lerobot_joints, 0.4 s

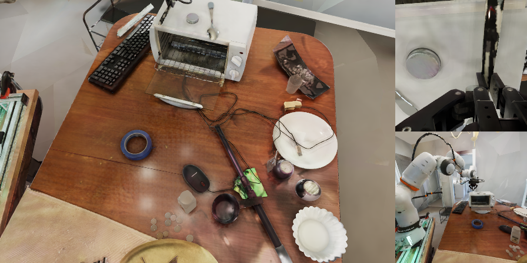R joints 7 44 35 -71 -19 123 -25, 674 433 258, 13 23 -97, -90 44 -1, 11. Camera 711 -364 836, 3 45 -89, 100 -7 0
{"j1.pos": 7.5, "j2.pos": 44.2, "j3.pos": 34.8, "j4.pos": -71.1, "j5.pos": -19.3, "j6.pos": 123.1, "j7.pos": -24.7, "grip.pos": 13}

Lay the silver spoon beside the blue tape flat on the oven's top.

{"j1.pos": 12.3, "j2.pos": 52.7, "j3.pos": 32.9, "j4.pos": -58.5, "j5.pos": -20.7, "j6.pos": 118.3, "j7.pos": -24.9, "grip.pos": 0}
